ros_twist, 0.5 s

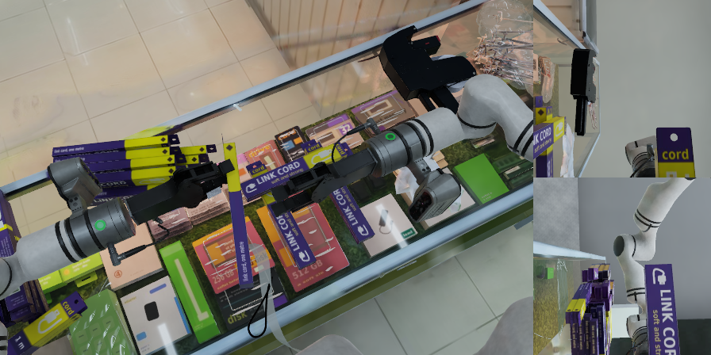R 307 -71 181, 0 100 -1, 0 1 100, 51. L 379 -18 179, 1 -100 -1, 0 -1 100, 24. Camera 118 43 743, 37 -18 -91, -43 -90 0

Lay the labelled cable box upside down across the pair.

right_twist: {linear: {x: 0.003, y: 0.017, z: -0.002}, angular: {x: 0.01, y: 0.00, z: 0.01}}
right_gripper: {position: 0.052}
left_twist: {linear: {x: -0.001, y: 0.000, z: 0.001}, angular: {x: -0.01, y: 0.00, z: 0.00}}
left_gripper: {position: 0.000}
